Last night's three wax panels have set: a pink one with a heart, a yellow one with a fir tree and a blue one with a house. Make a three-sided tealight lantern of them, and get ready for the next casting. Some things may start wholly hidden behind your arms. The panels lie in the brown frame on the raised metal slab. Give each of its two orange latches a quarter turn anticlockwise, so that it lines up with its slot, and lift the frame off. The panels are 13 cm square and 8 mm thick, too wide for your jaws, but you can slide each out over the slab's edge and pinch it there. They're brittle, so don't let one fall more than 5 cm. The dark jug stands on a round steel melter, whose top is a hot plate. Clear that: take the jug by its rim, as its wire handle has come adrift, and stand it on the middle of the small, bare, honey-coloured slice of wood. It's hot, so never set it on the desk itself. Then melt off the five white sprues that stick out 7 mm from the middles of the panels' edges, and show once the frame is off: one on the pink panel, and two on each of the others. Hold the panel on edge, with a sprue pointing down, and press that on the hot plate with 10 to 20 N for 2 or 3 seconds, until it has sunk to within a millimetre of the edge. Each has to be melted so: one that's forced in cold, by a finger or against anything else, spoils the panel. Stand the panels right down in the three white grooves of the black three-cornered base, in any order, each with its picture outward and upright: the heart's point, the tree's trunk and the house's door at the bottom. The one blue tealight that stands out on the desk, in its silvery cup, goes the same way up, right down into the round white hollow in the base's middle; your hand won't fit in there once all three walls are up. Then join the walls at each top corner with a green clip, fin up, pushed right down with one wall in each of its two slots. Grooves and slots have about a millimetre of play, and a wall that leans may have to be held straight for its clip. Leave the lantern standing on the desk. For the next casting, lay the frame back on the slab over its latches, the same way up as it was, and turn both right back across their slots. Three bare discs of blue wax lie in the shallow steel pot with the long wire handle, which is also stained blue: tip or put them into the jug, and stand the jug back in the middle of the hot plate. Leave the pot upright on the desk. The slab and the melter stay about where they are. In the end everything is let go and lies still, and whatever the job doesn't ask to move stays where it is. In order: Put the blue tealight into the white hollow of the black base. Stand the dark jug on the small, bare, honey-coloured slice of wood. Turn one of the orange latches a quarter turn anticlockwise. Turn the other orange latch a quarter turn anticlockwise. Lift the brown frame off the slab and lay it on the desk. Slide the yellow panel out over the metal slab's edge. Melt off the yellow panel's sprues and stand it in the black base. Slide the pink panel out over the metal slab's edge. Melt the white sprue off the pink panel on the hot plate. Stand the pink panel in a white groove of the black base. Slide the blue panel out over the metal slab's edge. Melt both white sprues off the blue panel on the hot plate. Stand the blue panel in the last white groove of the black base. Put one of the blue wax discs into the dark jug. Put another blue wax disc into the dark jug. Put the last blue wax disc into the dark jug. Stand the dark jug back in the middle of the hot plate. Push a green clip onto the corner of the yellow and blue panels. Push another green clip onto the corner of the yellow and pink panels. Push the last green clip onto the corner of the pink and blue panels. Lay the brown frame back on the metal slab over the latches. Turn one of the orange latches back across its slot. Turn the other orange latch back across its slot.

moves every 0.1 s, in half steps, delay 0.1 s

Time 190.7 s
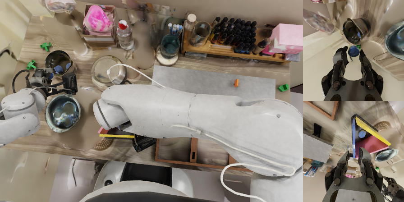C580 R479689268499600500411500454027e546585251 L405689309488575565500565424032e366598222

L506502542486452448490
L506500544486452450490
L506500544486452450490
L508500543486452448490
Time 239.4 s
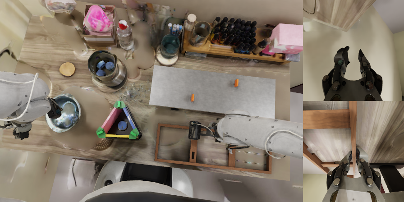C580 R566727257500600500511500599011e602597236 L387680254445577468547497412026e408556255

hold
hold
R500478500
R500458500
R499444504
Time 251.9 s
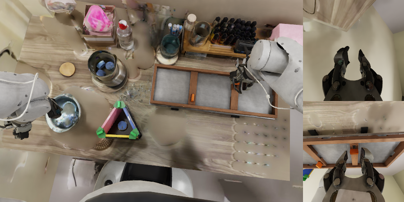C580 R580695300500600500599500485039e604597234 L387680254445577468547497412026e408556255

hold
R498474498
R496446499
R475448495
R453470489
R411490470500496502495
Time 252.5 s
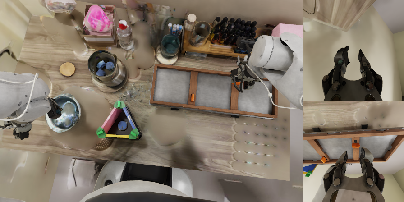C580 R577688299501600500599499484039e605594233 L387680254445577468547497412026e408556255

R381496463500494502495
R361500455500492502493e476518525
R361504453500494500495e469526530
R378504458498494502494
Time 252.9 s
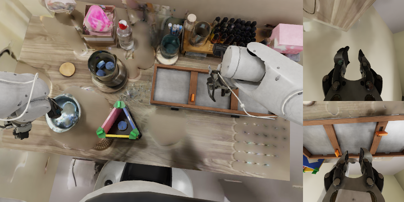C580 R555687292501600501599499485032e602595236 L387680254445577468547497412026e408556255

R396504465498494502500
R443502480
R478502492
hold
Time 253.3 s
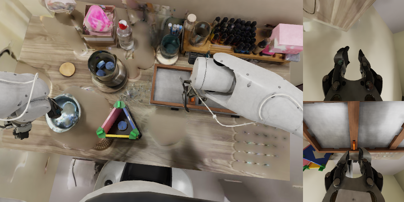C580 R538687286500600500599500487028e596597241 L387680254445577468547497412026e408556255

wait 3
R500522500
R500542500
R499548496
R499540496
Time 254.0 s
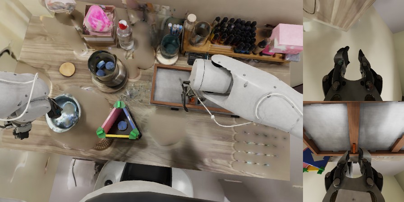C580 R538692287500600501599500487028e596599241 L387680254445577468547497412026e408556255

R500522498498500500472e491498506
R500508498498500500472e493490503
R503498504502500498484
R501496504502500500493
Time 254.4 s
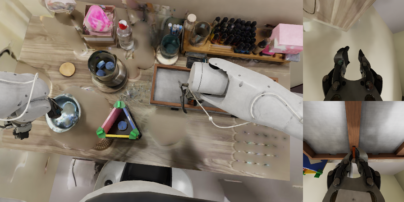C580 R538697286500600499599500487007e594601242 L387680254445577468547497412026e408556255

R501496504502500500493
R501496504502500500493
R501496504
R501496504
R501496504502506500493
R501496504502514500493
R499496504500518502493
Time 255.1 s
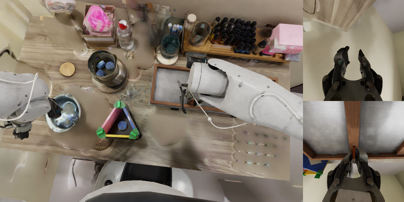C580 R538697286501600500599499484007e594601242 L387680254445577468547497412026e408556255

R501496504500516500493
R501496504502516500493
R501496504502516500493
R501496504502516498493
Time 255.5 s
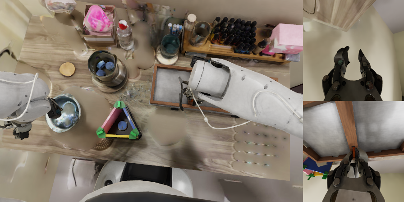C580 R538697286500600499596500471007e593596243 L387680254445577468547497412026e408556255

R503496504502518498493e481470506
R503496504500520500493
R503496506500522500493
R501498504500524500493e486478503
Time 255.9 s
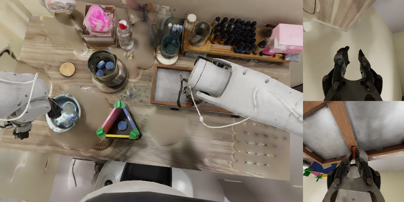C580 R538697286499600499591500458007e590592244 L387680254445577468547497412026e408556255

R503496504502526498493e486478503
R503496504502526498493
R503498504502526498493
R503498504500530500493
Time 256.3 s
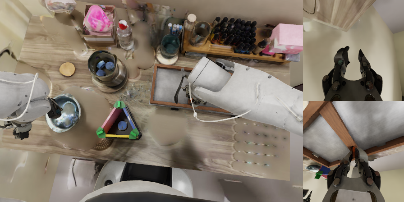C580 R538696286500600500581500441007e588590244 L387680254445577468547497412026e408556255

R503498504500530500493e480470504
R503498504500532500493e471458506
R505496503502532498493
R505498503502536498493
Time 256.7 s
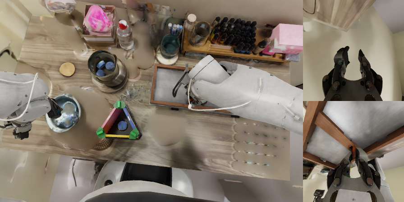C580 R538696286499600499565500424007e586586245 L387680254445577468547497412026e408556255

R505498503502540498493e476474502
R505498503502544498493e474472503
R505498503502548498493
R504498501500552498493
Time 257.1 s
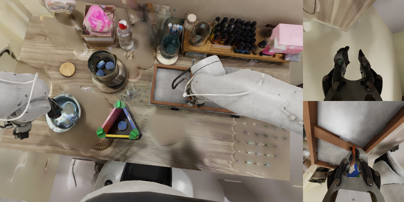C580 R538696286499600500537500407007e582582245 L387680254445577468547497412026e408556255

R504498501500556498493
R504498501500548498493
R504498501500540498493e561566490
R504498499500534500493e579592485
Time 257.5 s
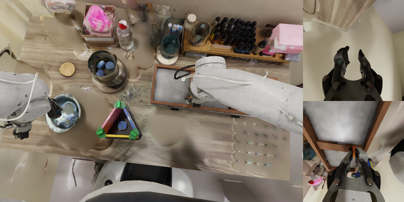C580 R538696286501600500501500400007e583583245 L387680254445577468547497412026e408556255

R500498500499532504493
R500500500499518504493
hold
hold
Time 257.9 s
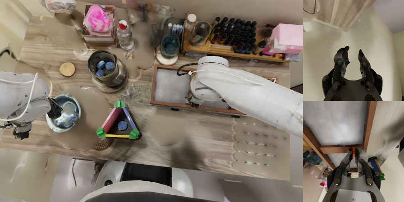C580 R538696286500600500485500401008e592595243 L387680254445577468547497412026e408556255

hold
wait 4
R500500502500500500516
R500500502500500500516
R500500500500500500514
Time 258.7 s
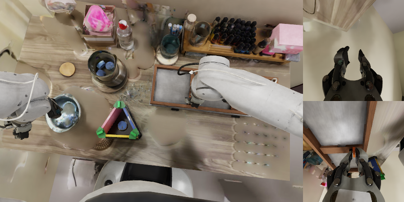C580 R538696286500600500484499401014e593595243 L387680254445577468547497412026e408556255

hold
hold
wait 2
R500470498
R502442498
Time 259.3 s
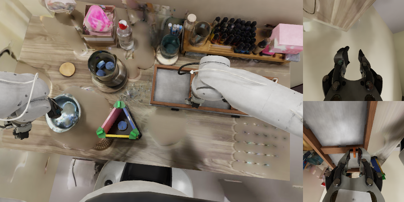C580 R539695286500600499484499401023e594595242 L387680254445577468547497412026e408556255

R522448488
R541470472
R584480451e578510430
R611482438e594514403
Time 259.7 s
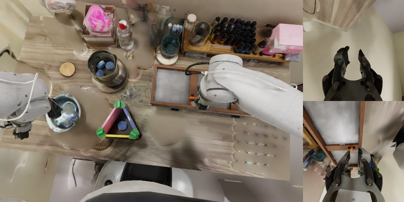C580 R545687282500600499485499401023e603597235 L387680254445577468547497412026e408556255

R621488428
R623486428
R625484430
R625484430
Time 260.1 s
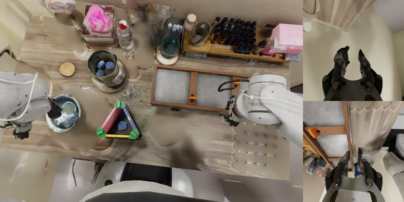C580 R568684269500600499486499401023e619599213 L387680254445577468547497412026e408556255

R607486439
R590488448
R548492473
R517496491
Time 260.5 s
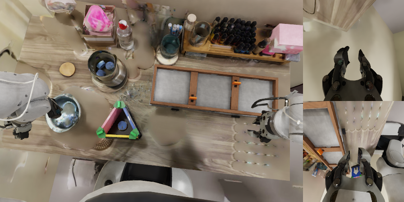C580 R587681257500600499485499401023e626602192 L387680254445577468547497412026e408556255

hold
hold
hold
hold
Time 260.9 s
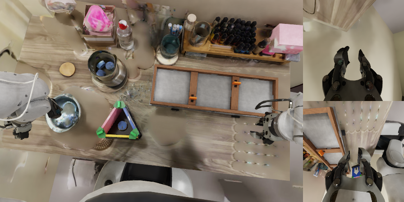C580 R588681257499600500484499401023e626602189 L387680254445577468547497412026e408556255

hold
hold
hold
hold
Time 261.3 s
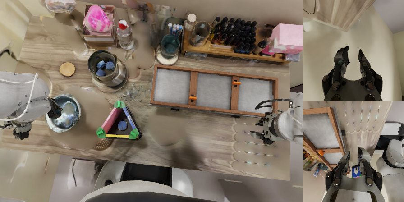C580 R588681257500600500484499401023e626602189 L387680254445577468547497412026e408556255

hold
hold
hold
hold
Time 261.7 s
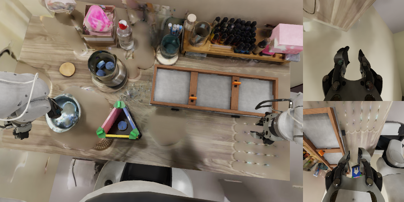C580 R588681257500600500484499401023e626602189 L387680254445577468547497412026e408556255

hold
hold
hold
hold
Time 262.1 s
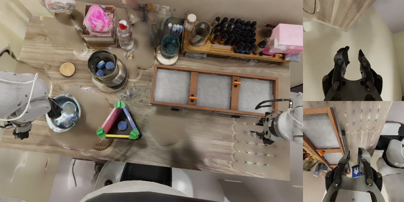C580 R588681257500600500484499401023e626602189 L387680254445577468547497412026e408556255

done
